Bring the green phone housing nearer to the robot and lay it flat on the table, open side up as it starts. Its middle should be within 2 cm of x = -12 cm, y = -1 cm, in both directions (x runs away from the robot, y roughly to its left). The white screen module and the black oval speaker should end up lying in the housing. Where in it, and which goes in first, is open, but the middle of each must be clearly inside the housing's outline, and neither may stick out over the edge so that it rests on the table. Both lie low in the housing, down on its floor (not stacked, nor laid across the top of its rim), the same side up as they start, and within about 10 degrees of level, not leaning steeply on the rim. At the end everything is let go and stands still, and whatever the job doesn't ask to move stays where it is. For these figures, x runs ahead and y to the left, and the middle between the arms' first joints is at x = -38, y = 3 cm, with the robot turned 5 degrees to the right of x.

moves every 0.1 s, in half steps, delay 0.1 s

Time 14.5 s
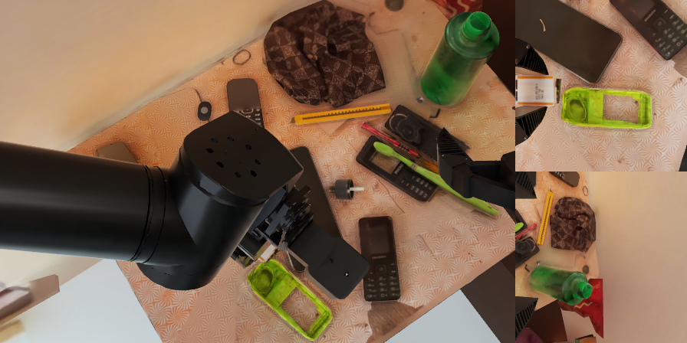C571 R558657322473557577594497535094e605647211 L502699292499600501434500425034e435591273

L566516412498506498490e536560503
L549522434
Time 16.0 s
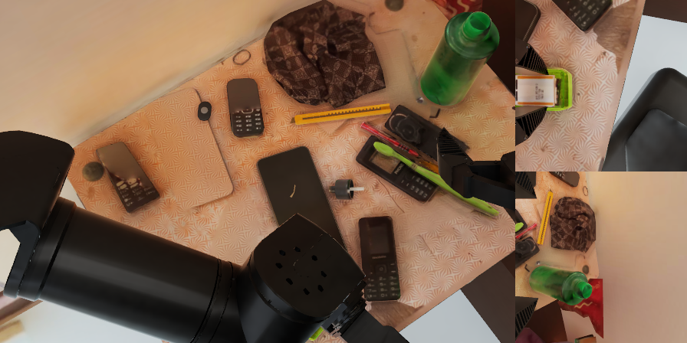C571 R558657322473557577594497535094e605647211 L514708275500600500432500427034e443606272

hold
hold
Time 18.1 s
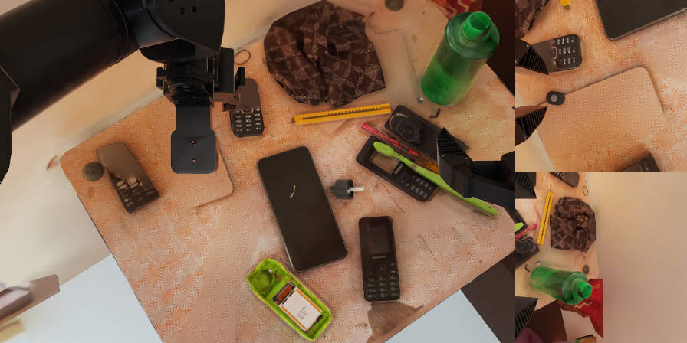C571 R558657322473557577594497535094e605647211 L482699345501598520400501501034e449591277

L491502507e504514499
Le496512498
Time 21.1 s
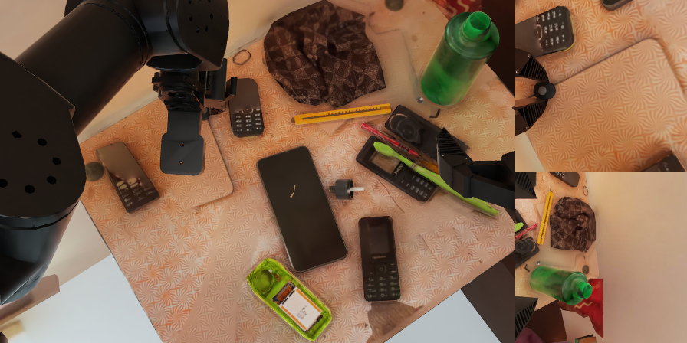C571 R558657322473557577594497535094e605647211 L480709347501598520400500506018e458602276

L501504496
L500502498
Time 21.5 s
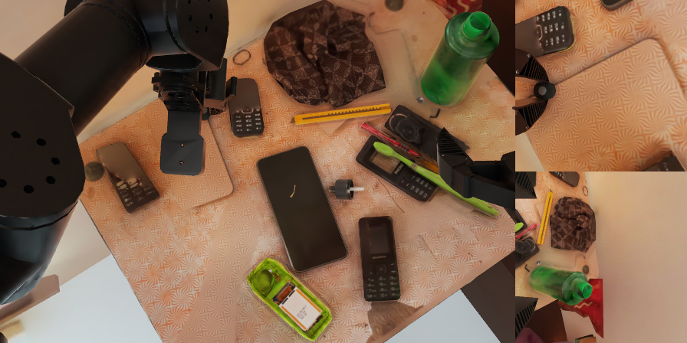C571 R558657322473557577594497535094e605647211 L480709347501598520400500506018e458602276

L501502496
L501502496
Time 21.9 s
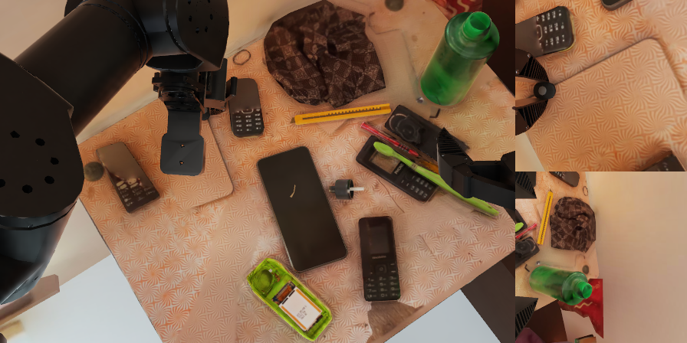C571 R558657322473557577594497535094e605647211 L480709347501598520400500506018e458602276

L500502498
L501476496
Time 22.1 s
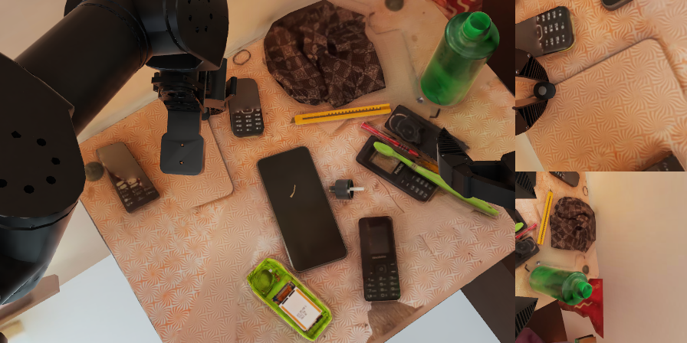C571 R558657322473557577594497535094e605647211 L480709347501598520400500506018e457602276

L500450498
L518434470502510498490
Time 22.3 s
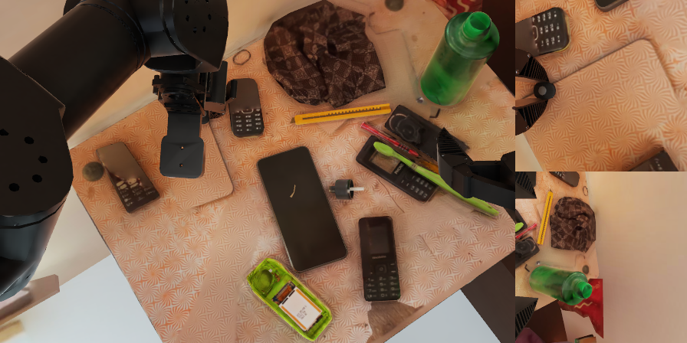C571 R558657322473557577594497535094e605647211 L480708346500598519400499506018e454600276

L535436434502518498490
L552462396499526496490
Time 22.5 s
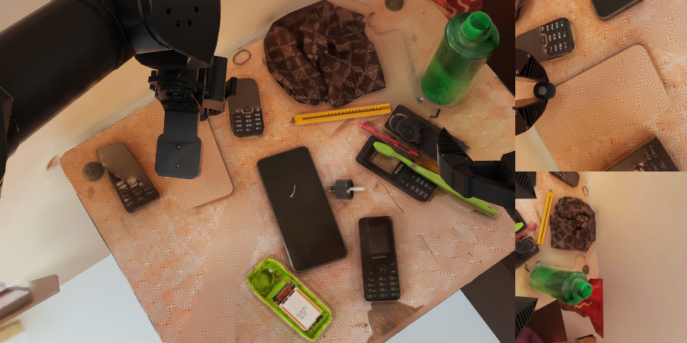C571 R558657322473557577594497535094e605647211 L481702341500598519400498509018e446596276

L561482387501528496490e425506468
L558494380500528498490e440522468
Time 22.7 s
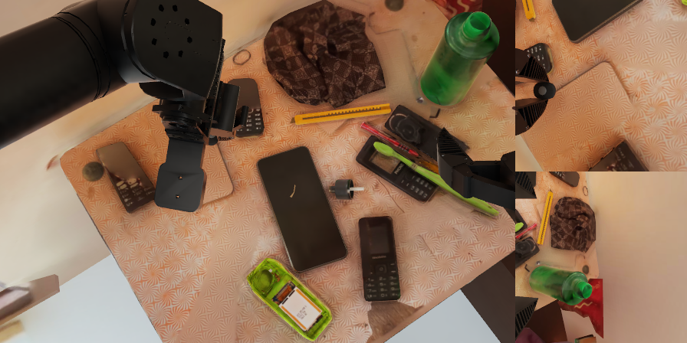C571 R558657322473557577594497535094e605647211 L485699331502598519402499519018e437594273

L562496377499528496490
L560494379501530496490
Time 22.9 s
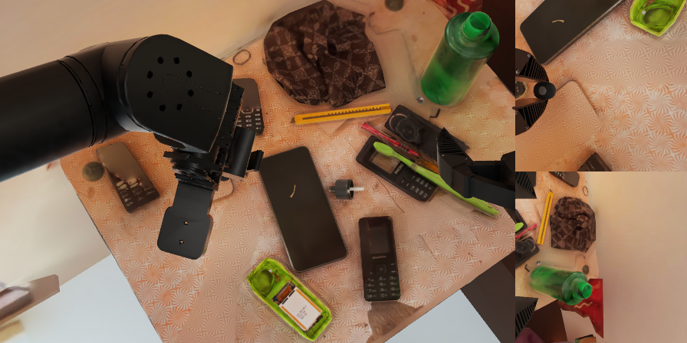C571 R558657322473557577594497535094e605647211 L491699318504598519404499528018e431596269

L554496380500528498490
L546506389498522500490
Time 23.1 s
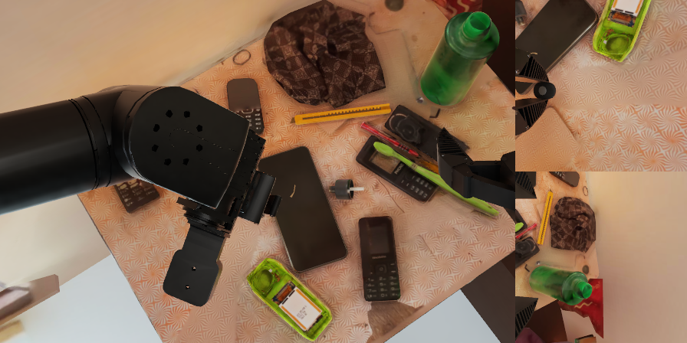C571 R558657322473557577594497535094e605647211 L497698306507598519408499538018e428597268

L543514401498518498490
L527520429500510498490e496540483
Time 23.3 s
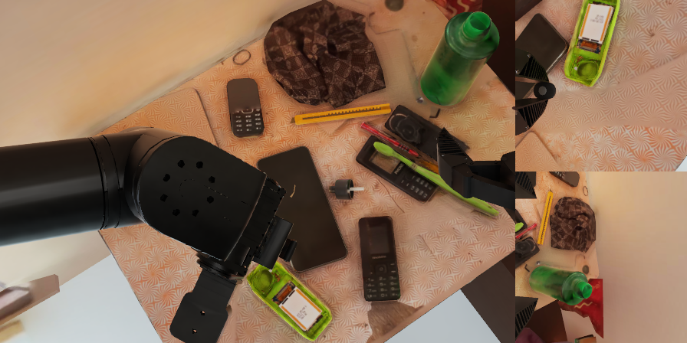C571 R558657322473557577594497535094e605647211 L502699295509598518411500545018e427599266

L518524450e498538486
L511512477
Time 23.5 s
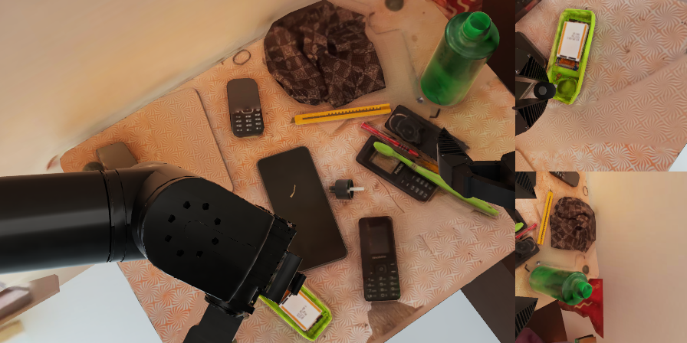C571 R558657322473557577594497535094e605647211 L504702288509598518412500547018e426603265

L505502495
L501498506
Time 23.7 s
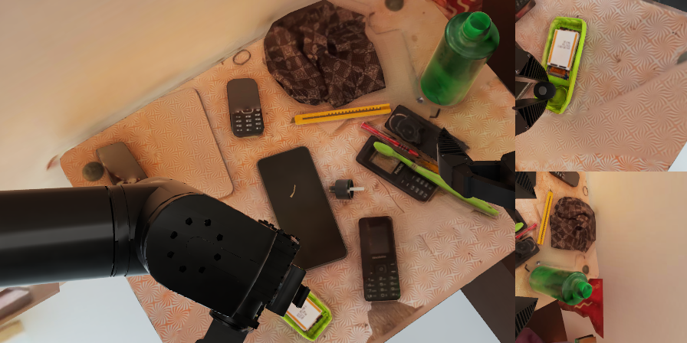C571 R558657322473557577594497535094e605647211 L505703285510598517412500547018e426605264

L499498506
L499498506
L499498506
L499498504
L499498504
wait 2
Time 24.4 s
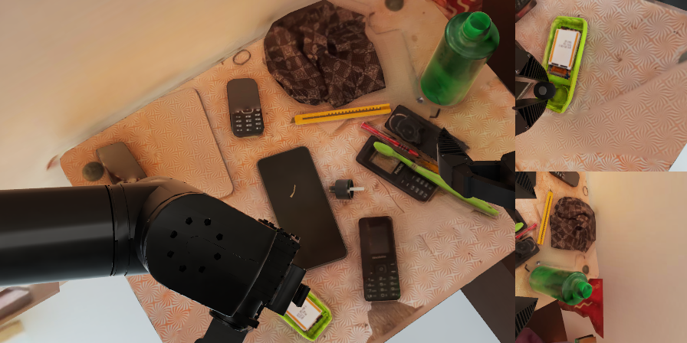C571 R558657322473557577594497535094e605647211 L505703286510598518412500547018e426605264

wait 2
L502510502
L504520502500498500490
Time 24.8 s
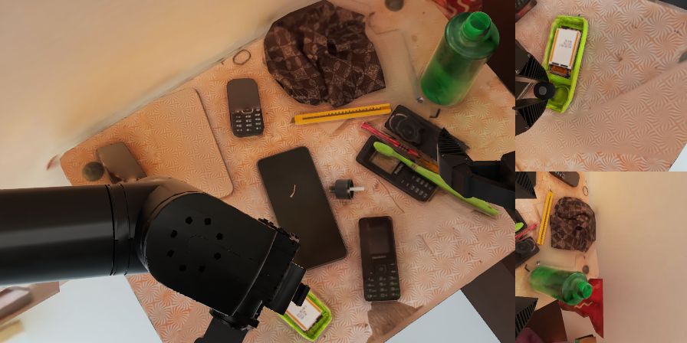C571 R558657322473557577594497535094e605647211 L505703286510598518412500547018e427605264

L500526498
L499526496
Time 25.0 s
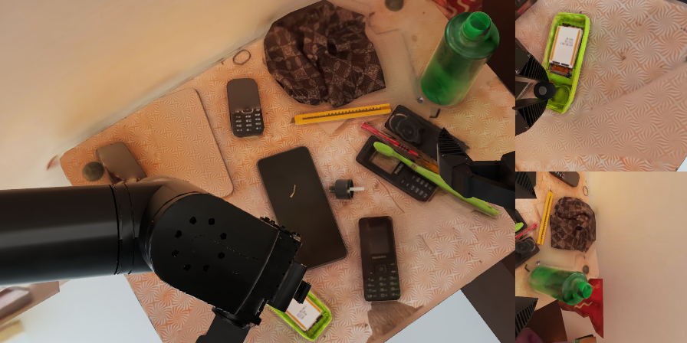C571 R558657322473557577594497535094e605647211 L505705287510598518412500547018e427606264

L499518496
L501512496
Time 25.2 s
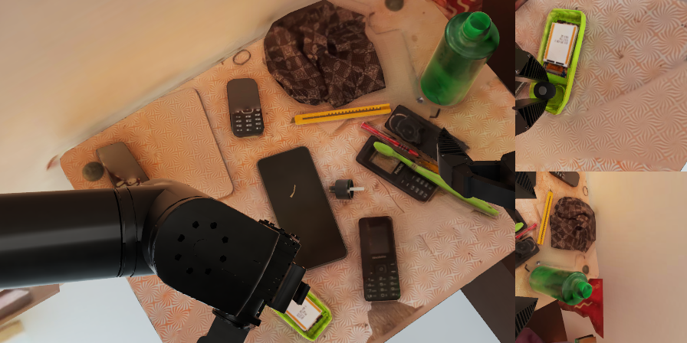C571 R558657322473557577594497535094e605647211 L505707287510598518412500547018e428607264

L500508498500500500514
L498506498500500500505
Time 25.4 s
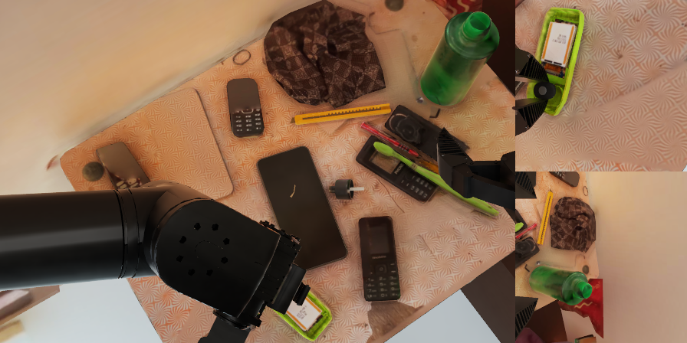C571 R558657322473557577594497535094e605647211 L505707287510598518412500547019e428607264

L499504496
L499502496
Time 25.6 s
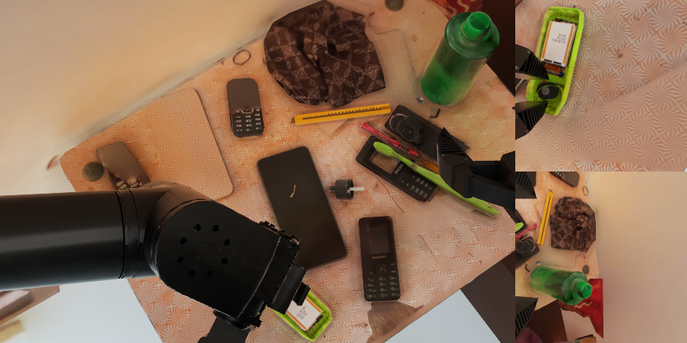C571 R558657322473557577594497535094e605647211 L505708287510598518412500547024e428607264

L501502496
L501502496
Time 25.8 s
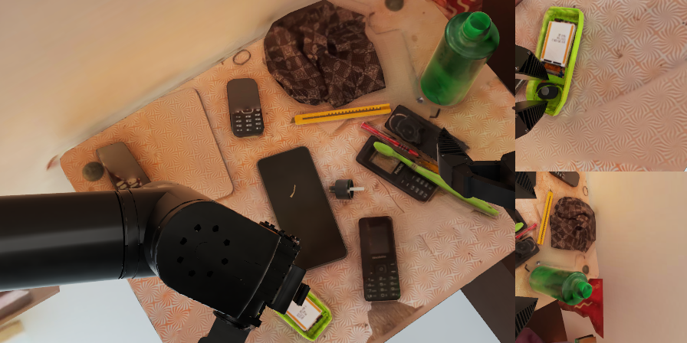C571 R558657322473557577594497535094e605647211 L505708287510598518412500547023e428607264

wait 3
L498474498
L496446498498500502500
L466418496491500505515
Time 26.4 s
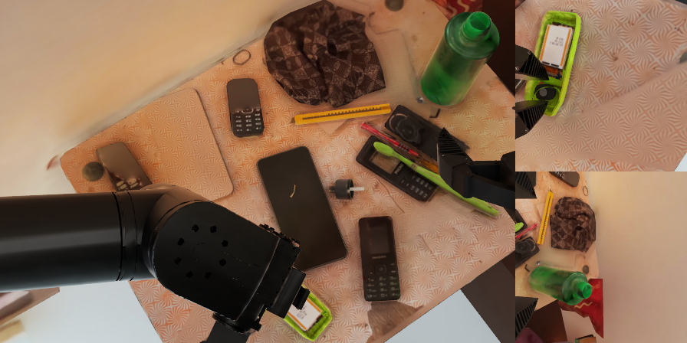C571 R558657322473557577594497535094e605647211 L505705285509598517411500546023e427606264

L435404488487500506515
L419410488487500508527
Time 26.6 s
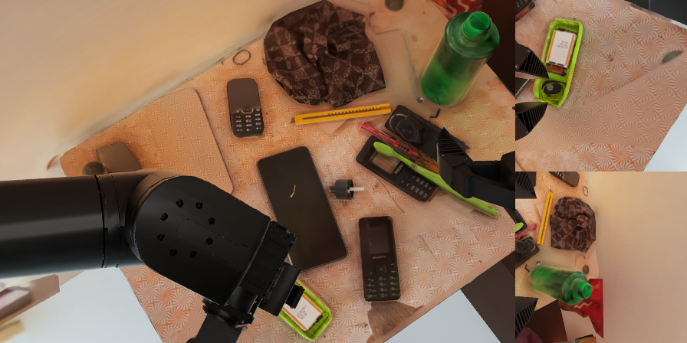C571 R558657322473557577594497535094e605647211 L500697283507599512411501546029e424600264

L419422484485500510520
L437440488489500509520
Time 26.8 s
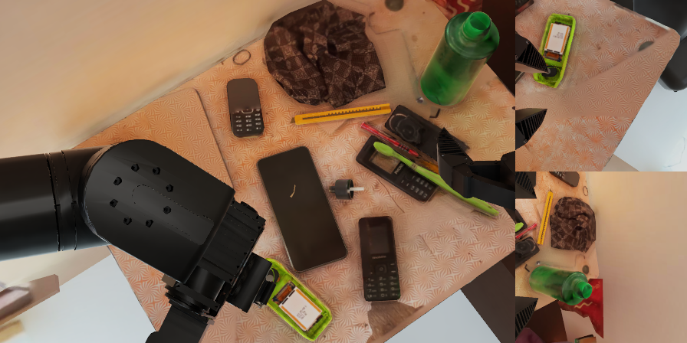C571 R558657322473557577594497535094e605647211 L491688280503600505411501546044e418594262

L452456494493500505512e474476483
L476478495496502501507e485494488
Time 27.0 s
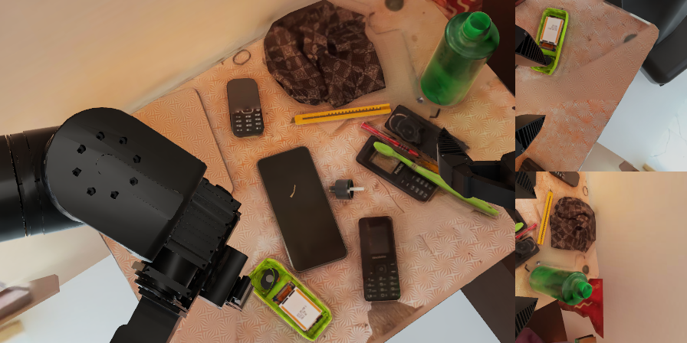C571 R558657322473557577594497535094e605647211 L485683279500600501411500546055e415589260

L496492503
L499498504
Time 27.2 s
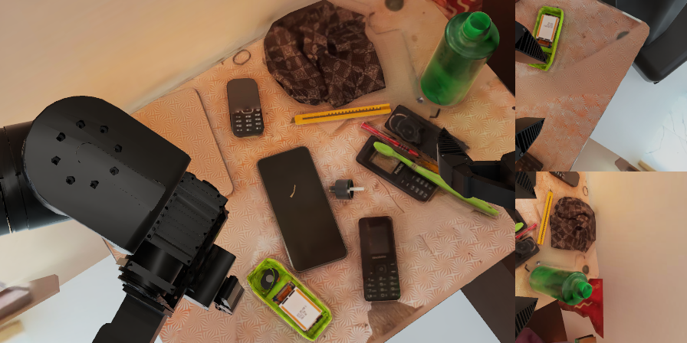C571 R558657322473557577594497535094e605647211 L483681278500600500412500547059e414589259

hold
hold
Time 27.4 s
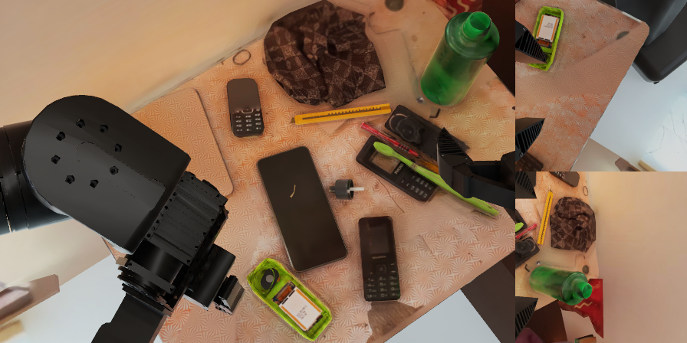C571 R558657322473557577594497535094e605647211 L483681278500600500412500547059e414589259

hold
hold
hold
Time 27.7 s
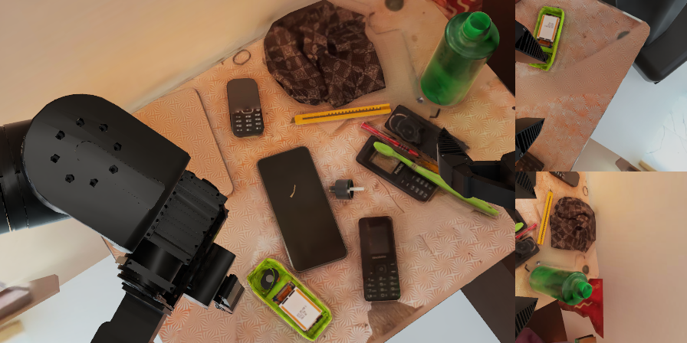C571 R558657322473557577594497535094e605647211 L483681279500600500412500547059e414589259

hold
hold
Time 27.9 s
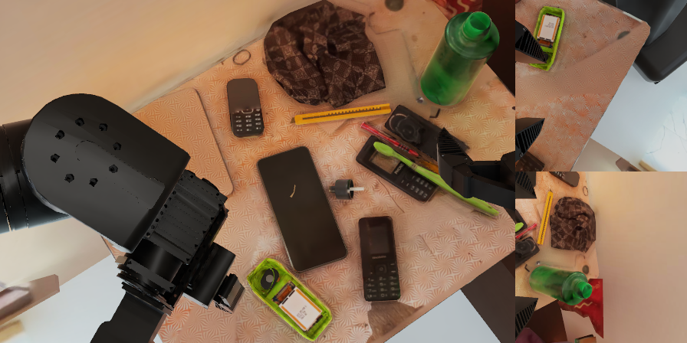C571 R558657322473557577594497535094e605647211 L483681279500600500412500547059e414589259

hold
hold
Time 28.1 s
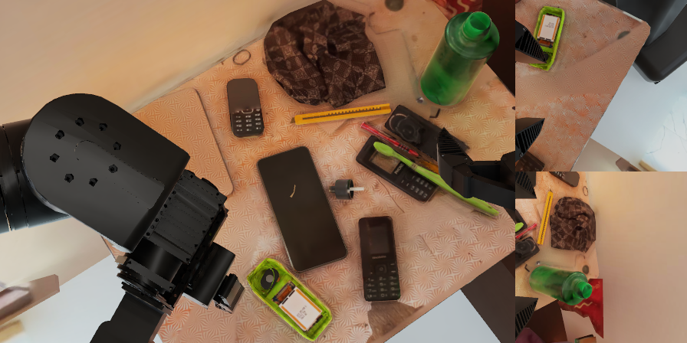C571 R558657322473557577594497535094e605647211 L483681279500600500412500547059e414589259

hold
hold
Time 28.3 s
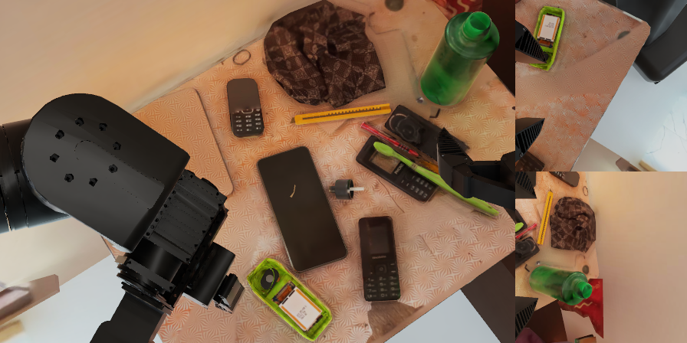C571 R558657322473557577594497535094e605647211 L483681279500600500412500547059e414589259

hold
hold
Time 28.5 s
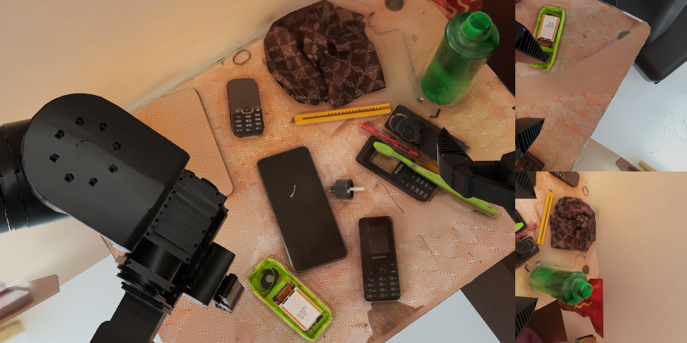C571 R558657322473557577594497535094e605647211 L483681279500600500412500547059e414589259

hold
hold
